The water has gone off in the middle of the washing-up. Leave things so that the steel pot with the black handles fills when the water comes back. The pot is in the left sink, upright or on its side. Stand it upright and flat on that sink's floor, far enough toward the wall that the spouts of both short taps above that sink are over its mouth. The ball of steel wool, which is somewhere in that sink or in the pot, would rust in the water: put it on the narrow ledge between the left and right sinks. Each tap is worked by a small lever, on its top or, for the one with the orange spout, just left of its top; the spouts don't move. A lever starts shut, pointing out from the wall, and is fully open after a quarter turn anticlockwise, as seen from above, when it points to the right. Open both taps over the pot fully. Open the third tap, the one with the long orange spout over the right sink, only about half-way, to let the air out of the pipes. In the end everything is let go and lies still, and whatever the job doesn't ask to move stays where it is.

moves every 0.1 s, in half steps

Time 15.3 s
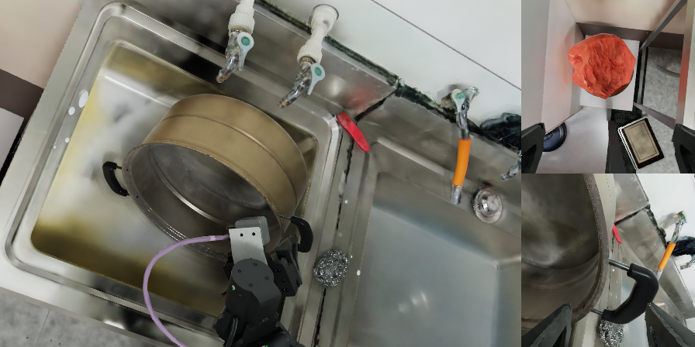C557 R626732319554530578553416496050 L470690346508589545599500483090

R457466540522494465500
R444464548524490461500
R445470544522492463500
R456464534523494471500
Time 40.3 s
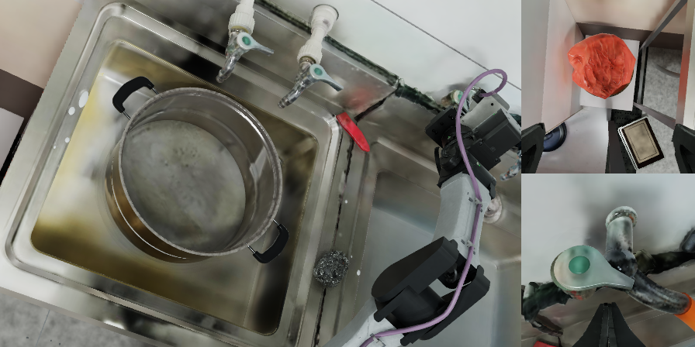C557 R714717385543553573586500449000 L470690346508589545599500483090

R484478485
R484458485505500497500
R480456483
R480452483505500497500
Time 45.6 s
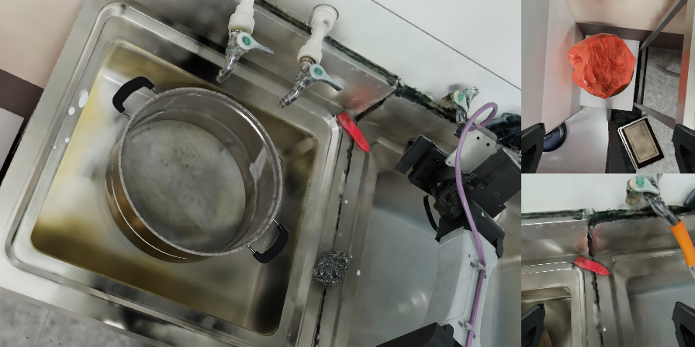C557 R685702355532563571593495463088 L470690346508589545599500483090

hold
hold
hold
hold
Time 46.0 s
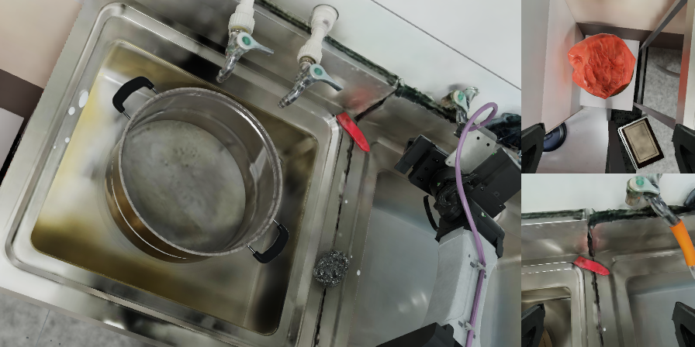C557 R685702355532563571593495463088 L470690346508589545599500483090

hold
hold
hold
hold
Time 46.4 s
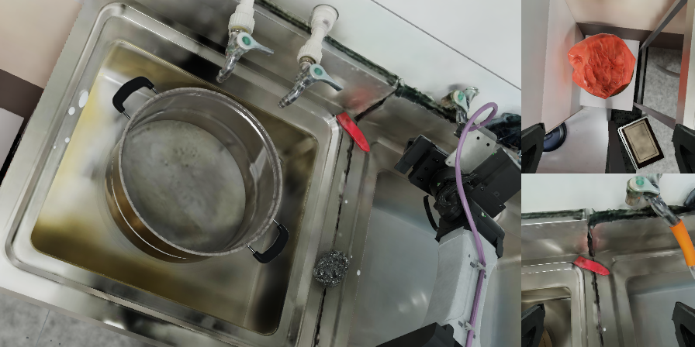C557 R685702355532563571593495463088 L470690346508589545599500483090

hold
hold
hold
hold
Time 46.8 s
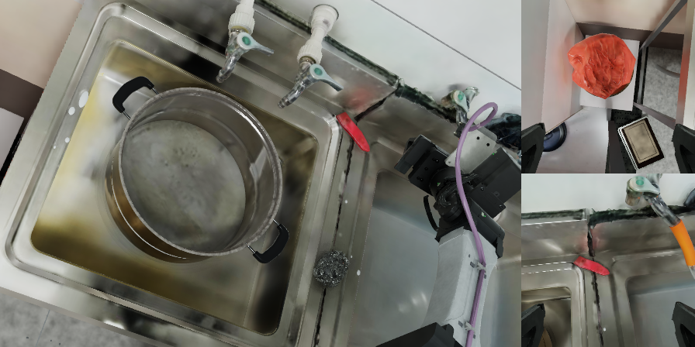C557 R685702355532563571593495463088 L470690346508589545599500483090

done
